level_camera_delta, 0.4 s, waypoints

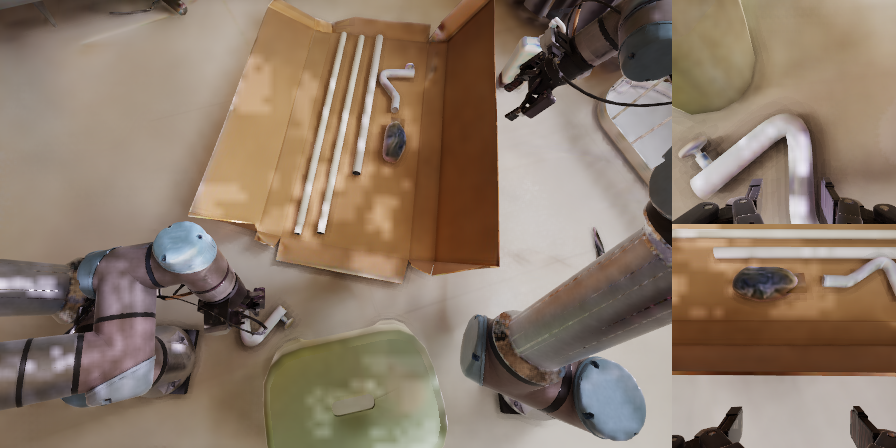R 420 595 543, -41 91 7, 17 1 98, 86. L -230 711 46, 3 97 -25, -98 -2 -17, 50. Camera 756, -2 94 35, 100 2 0

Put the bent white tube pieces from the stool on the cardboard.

R500500500500500500501 L485498494500502501499
